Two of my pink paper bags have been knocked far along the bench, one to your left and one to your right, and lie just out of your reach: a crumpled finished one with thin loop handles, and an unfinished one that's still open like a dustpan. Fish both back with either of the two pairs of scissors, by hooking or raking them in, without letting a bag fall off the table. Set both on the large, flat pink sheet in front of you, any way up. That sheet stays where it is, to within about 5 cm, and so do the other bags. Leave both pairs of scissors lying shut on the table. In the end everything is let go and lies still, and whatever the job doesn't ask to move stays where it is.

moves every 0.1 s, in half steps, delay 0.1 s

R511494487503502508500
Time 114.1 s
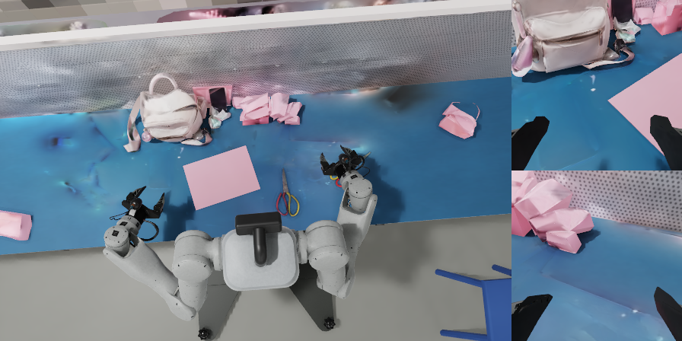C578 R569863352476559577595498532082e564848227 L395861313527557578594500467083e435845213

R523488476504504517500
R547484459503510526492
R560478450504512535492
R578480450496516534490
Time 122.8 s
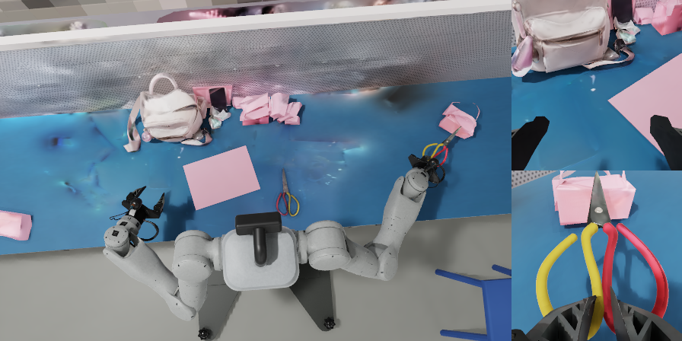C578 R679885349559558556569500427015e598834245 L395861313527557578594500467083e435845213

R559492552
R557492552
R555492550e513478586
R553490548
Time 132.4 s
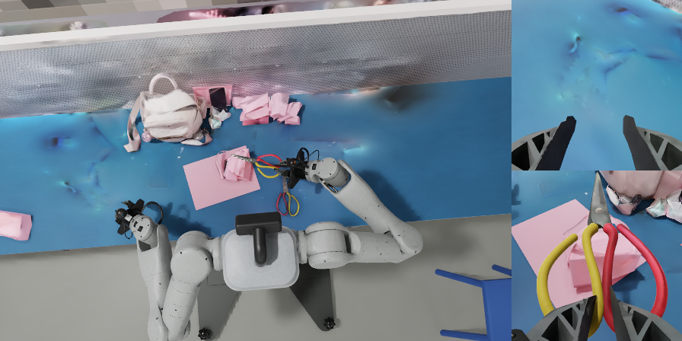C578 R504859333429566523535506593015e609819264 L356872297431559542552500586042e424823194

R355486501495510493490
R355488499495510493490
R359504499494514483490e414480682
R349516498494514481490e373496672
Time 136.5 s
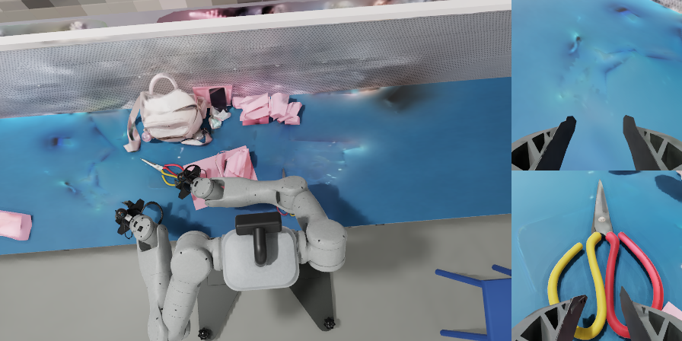C578 R407896332434566535547500588031e530837303 L356872297431559542552500586042e424823194

R564412503498498498500
R588412507498500498500e586506509
R594410504498500498500e588504503
R600416501496500498500
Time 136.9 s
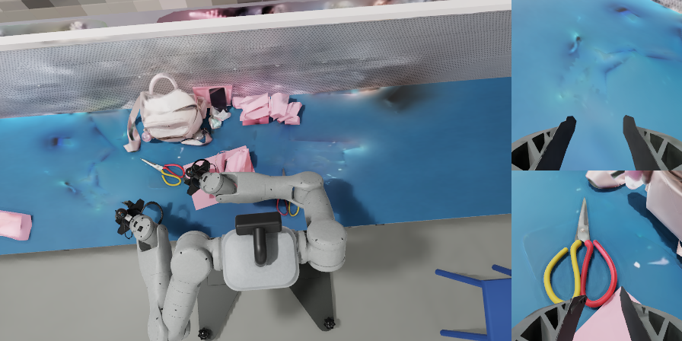C578 R425878333437569534547500588031e546837307 L356872297431559542552500586042e424823195

R602416503
R606428507500502500500 L513504509
R610440508e604462503 L524506517
R616454510502504504513e621448497 L556512538500498498500
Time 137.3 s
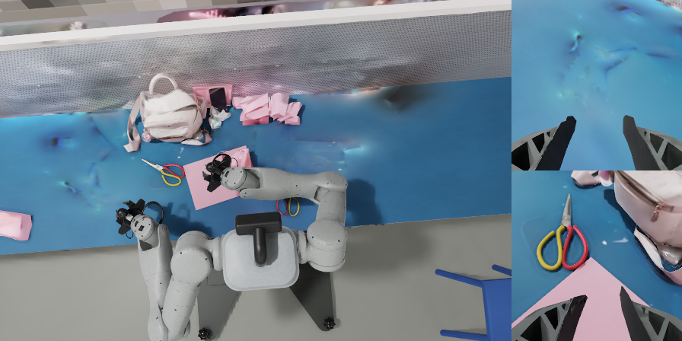C578 R448865333438571533548501588031e568833305 L359873298431559541551501586042e424825196

R623462517506506505513 L579516553500496496500
R626478511506506505517 L601520573503500494500
R626484511505506507511 L606520578503498494500
R630492510505506507516 L612522580501498494500e542584581
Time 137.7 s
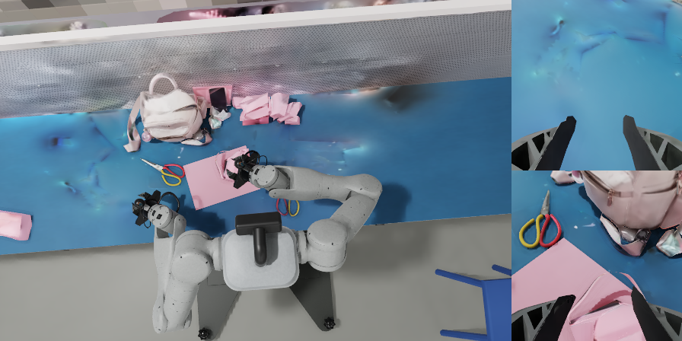C578 R471859337437567538551500586050e590822299 L374877307430561537549502587042e425834204

R631492514505508507511 L612522582503498494500e565584585
R631494512503508506516 L610528578503498492500
R631494512505508507511 L607530574501498492500
R614496510504508504512 L590534562e586542563
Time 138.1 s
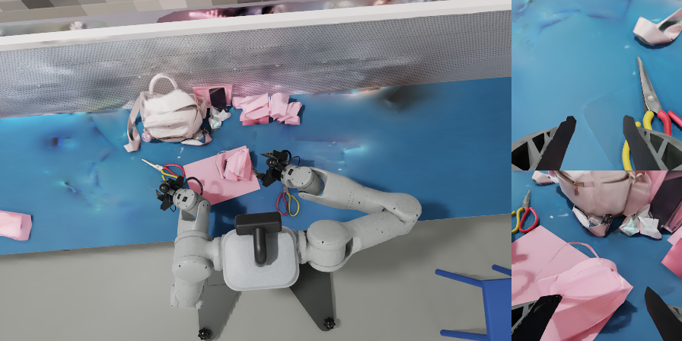C578 R498857339435562544556500583070e612804280 L395882321431563535547502588042e435848219

R596500508502506504508 L577540552e593528548
R564498507502504502506 L563546533
R546504507 L545540527
R518500502 L528526519e545504515
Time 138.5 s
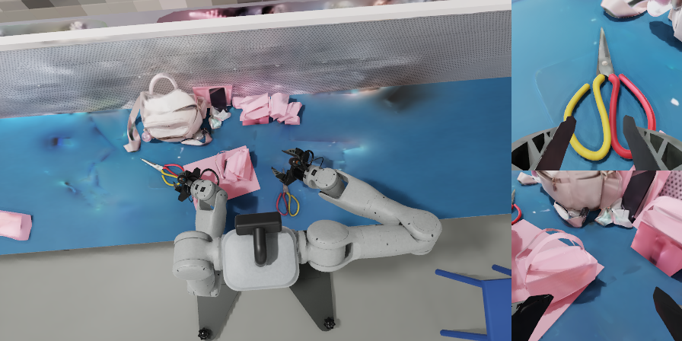C578 R515857341435559547559500581081e618789266 L409891330432564535546500589042e449853228

R508502503 L519516512e549502509
L512510501
L504504500
hold
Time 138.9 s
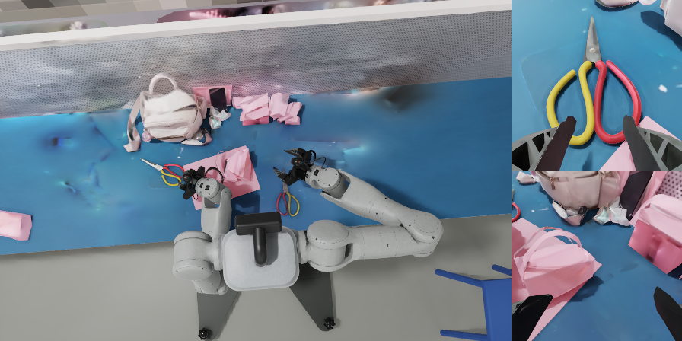C578 R516857341435559547559500581081e618788265 L412893332432564536547500589042e454853230

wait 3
L493504505
L485510506500498500500
L475520511
L468526515e508504517
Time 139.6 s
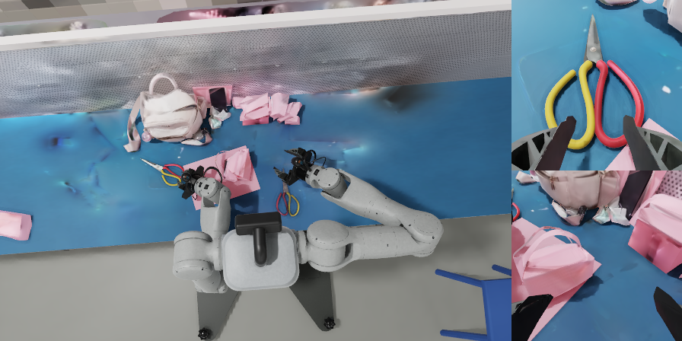C578 R516857341435559547559500581081e618788265 L410895333432565535546500589042e454854231

L475524511e513502513
L488526503
L494522501
L496520502
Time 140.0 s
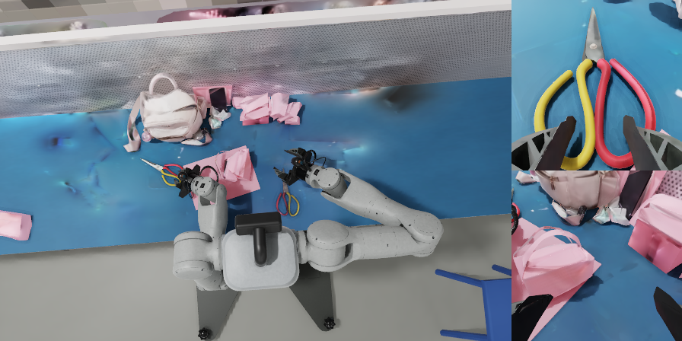C578 R516857341435559547559500581081e618788265 L406900334432565535546500589042e455854233

L498512502
L498506502
L498504502
hold
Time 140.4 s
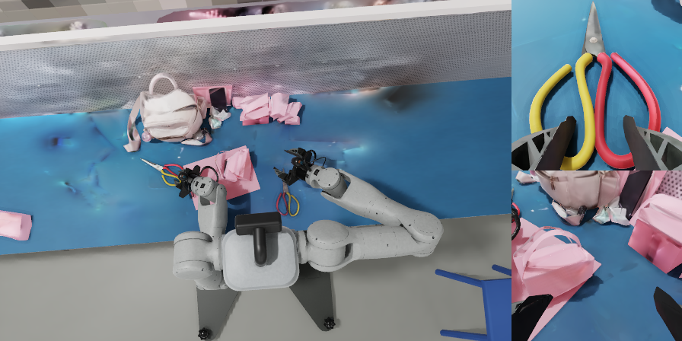C578 R516857341435559547559500581081e618788265 L406902335432564535546500589042e455854233

hold
hold
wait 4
L500502498500498500486
L500498498500498500486
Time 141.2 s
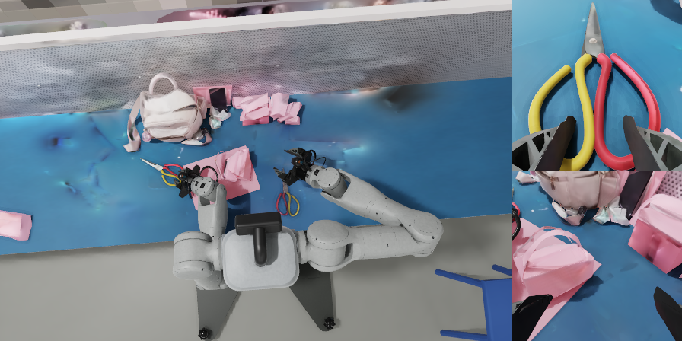C578 R516857341435559547559500581081e618788265 L405902335432564535545500589038e454854233

L502498500500500500466
L502500502500500498472
L502500500500500498486
L502500500500500500486
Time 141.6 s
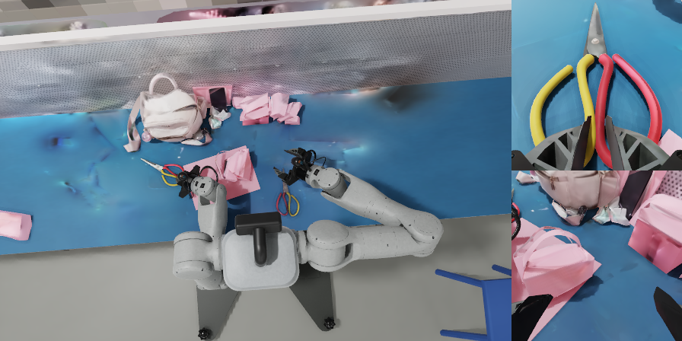C578 R516857341435559547559500581081e618788265 L405902335431564534545500589015e455854233

L502500500500500500486
L496488498
L492478495
L477452486
L466432478
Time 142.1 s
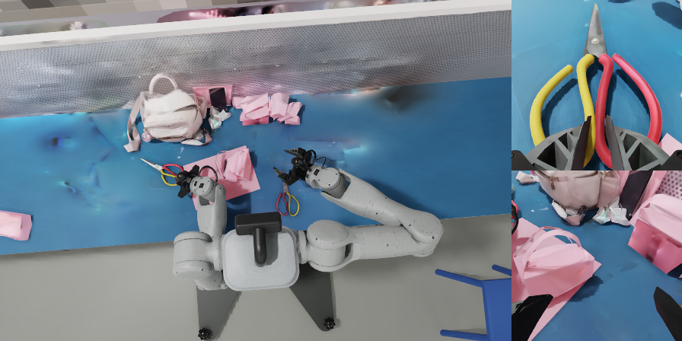C578 R516857341435559547559500581081e618788265 L404898333432565534546500589015e454854231

L438430463502500504490
L419442449
L399456433503498506490e482480444
L389464428503498508490e480476440
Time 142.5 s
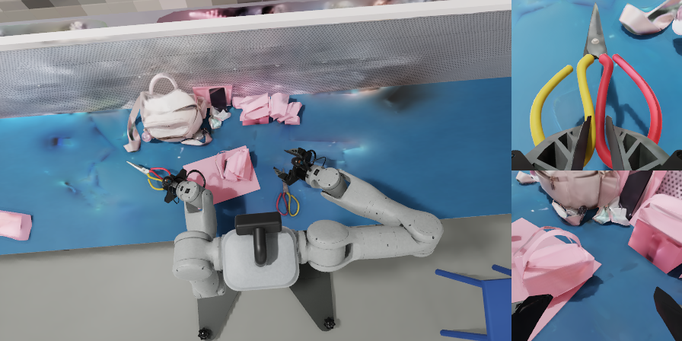C578 R516857341435559547559500581081e618788265 L389886325432563537546499589015e450851224

L384472419501498508490
L384468421501500508490
L384468419501498510490
L386468422501498510490
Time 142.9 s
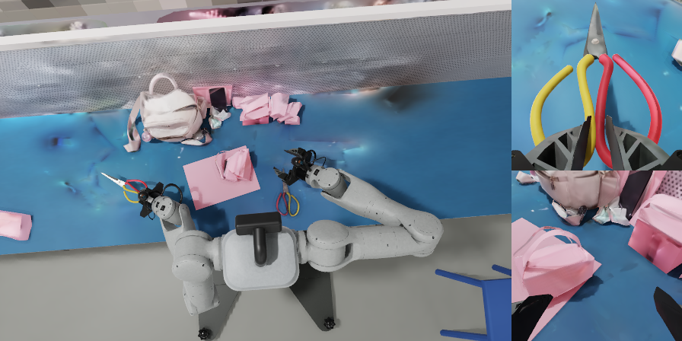C578 R516857341435559547559500581081e618788265 L369881312429560537546499589015e445846214

L386468422501500508490e478470461
L384468421499500508490e477472467
L384470419501498508490
L384468421501498508490
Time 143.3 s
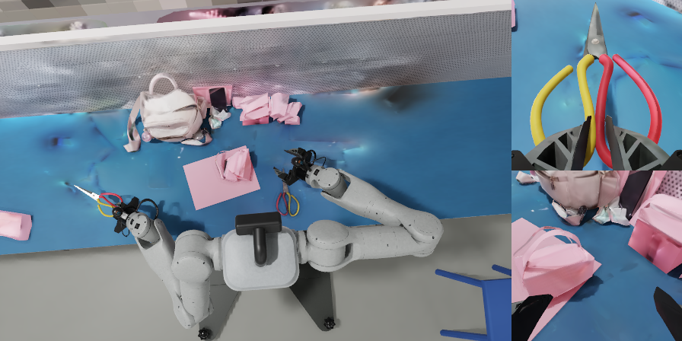C578 R516857341435559547559500581081e618788265 L347875297427556539547499588015e439840206

L384468421499498508490
L385466425501498508490
L402470435501498508490
L417476445499498506490
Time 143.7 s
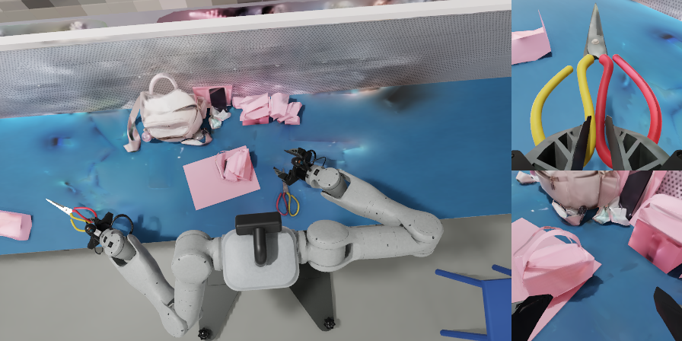C578 R516857341435559547559500581081e618788265 L322869281424552540546499589015e431834201

L445484464e480492500
L462486476500500504490e490498503
L483492492
L492492497
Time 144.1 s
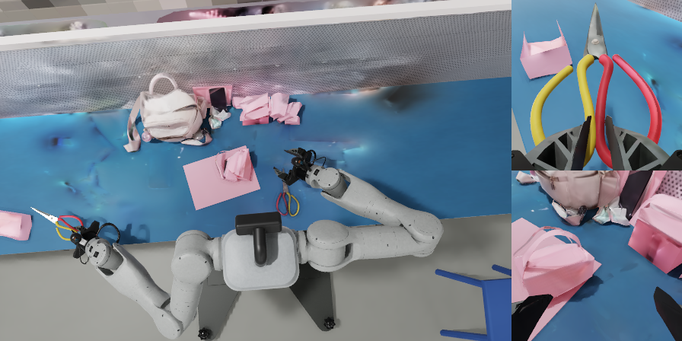C578 R516857341435559547559500581081e618788265 L314867275424551539546500589015e428832201

L498494502
L498494504
L498494504
L498494504
L498496502
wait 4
L494498501506496497490
L488494503515492494490
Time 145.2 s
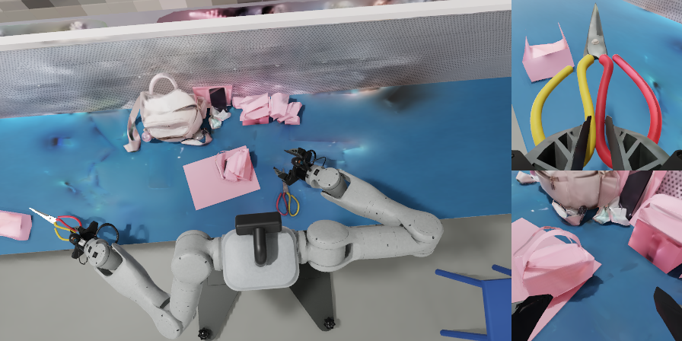C578 R516857341435559547559500581081e618788265 L314866276423550540545498589015e427834202

L473490507530482483490
L463486510541472474490
L452476517551468471490
L448472521557466470490
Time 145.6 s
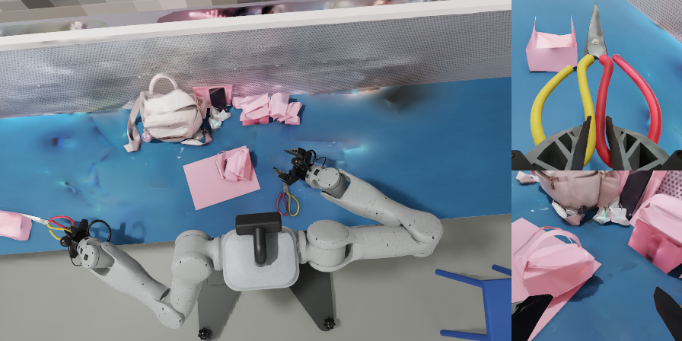C578 R516857341435559547559500581081e618788265 L307864277425552540526468591015e425840213

L446472520560464468490
L447470525560466468490
L447470525557466470490e457510582
L447470523557464470490e454498570
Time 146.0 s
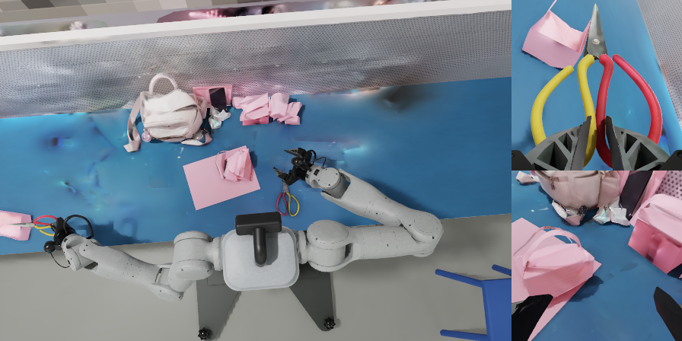C578 R516857341435559547559500581081e618788265 L297860280426553542495434575015e419846229

L448472521558466468490
L447472523558466468490
L447470523557466470490
L449470525559468470490e453472545
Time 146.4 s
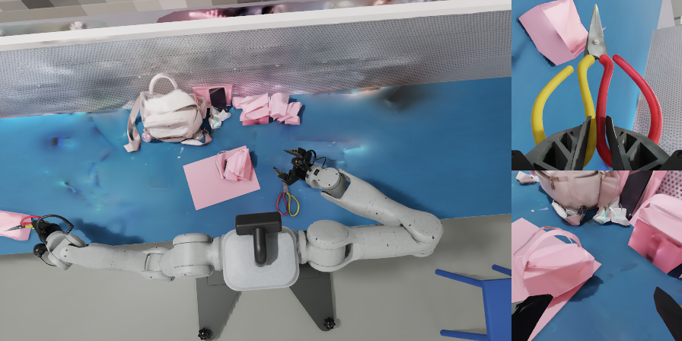C578 R516857341435559547559500581081e618788265 L287855283427553544461416537015e409844244

L449470523558466468490e452466533
L448474517554468469490
L450476521553470471490
L452482519551470471490
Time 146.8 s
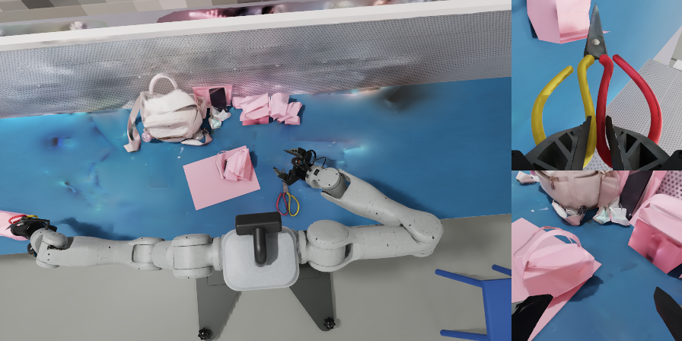C578 R516857341435559547559500581081e618788265 L276850286427551546438422489015e400838252

L458498516539478478490e465462508
L463514510528486483490e467466486
L470544499510494485490
L474556495503500490490
